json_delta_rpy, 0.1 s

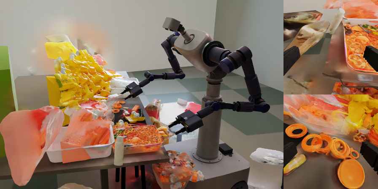R 435 -396 87, 89 3 -45, 12 -98 16, 82. L 379 420 164, 93 -2 -37, -2 -100 -1, 82. Camera 1009 1614 861, -32 -88 -34, -94 34 0

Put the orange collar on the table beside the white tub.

{"right": {"position": {"x": 2.8, "y": 20.1, "z": -9.0}, "rotation": {"roll": 2.2, "pitch": 1.9, "yaw": -0.1}}}
